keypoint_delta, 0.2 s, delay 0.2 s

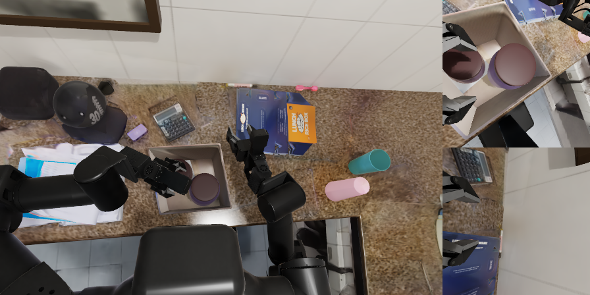R 151 808 302, -19 43 88, 98 7 18, 63. L -55 814 119, 44 89 -7, -40 13 -91, 75. Camera 992, 10 96 28, 99 -11 0

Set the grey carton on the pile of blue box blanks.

R477489462513514495479515489 L481510452574467527526471495
